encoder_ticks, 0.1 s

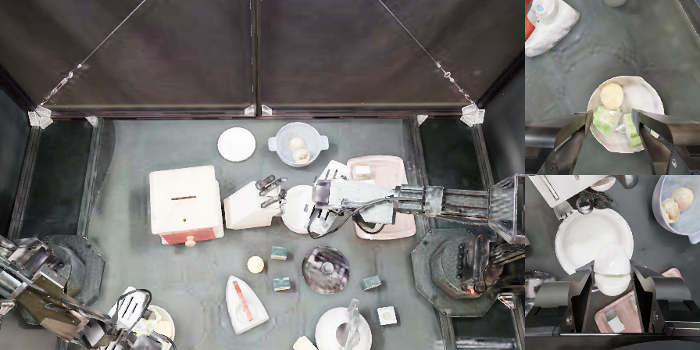R joints -15 -1 24 -18 60 -165, 152 -131 117, 29 6 -95, 89 -39 25, 33. L joints -35 -20 52 15 43 -17, -120 234 87, -3 -36 -93, -88 45 -14, 42. Camera -169 1 1036, 38 -1 -92, -2 -100 1
1877,2040,2321,1842,2726,170,33,1647,1819,2640,2214,2534,1850,42

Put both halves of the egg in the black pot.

1891,2074,2341,1820,2693,174,0,1645,1849,2647,2218,2528,1838,43
